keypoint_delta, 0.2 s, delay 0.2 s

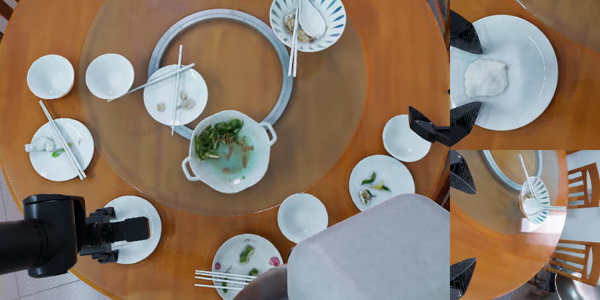R 431 787 272, -32 58 75, 92 0 39, 92. L -276 991 -19, 4 100 -1, 13 -1 -99, 71. Camera 1002, 0 98 20, 100 0 0

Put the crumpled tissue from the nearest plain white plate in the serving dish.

L499500500499500513503500485
